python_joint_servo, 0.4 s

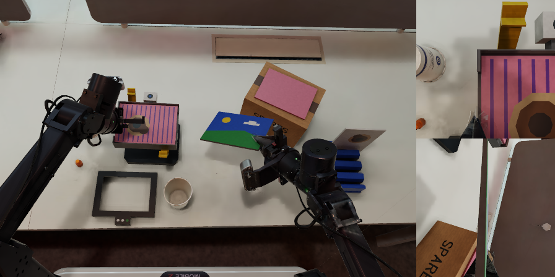R joints 14 61 54 -23 -18 -99, 327 -174 238, 73 49 -47, 41 24 88, 5. L joints -23 98 97 -60 -11 -18, 410 172 173, 46 -2 -89, -4 -100 0, 0. Camera 8 -11 957, 41 -6 -91, -2 -100 6
right.servo_j([0.250, 1.066, 0.950, -0.393, -0.310, -1.726])
right.gripper.move(0.005)
left.servo_j([-0.398, 1.710, 1.691, -1.053, -0.197, -0.312])
left.gripper.move(0.000)

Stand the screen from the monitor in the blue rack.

right.servo_j([0.194, 1.024, 1.076, -0.715, -0.166, -1.752])
right.gripper.move(0.000)
left.servo_j([-0.394, 1.703, 1.686, -1.050, -0.196, -0.298])
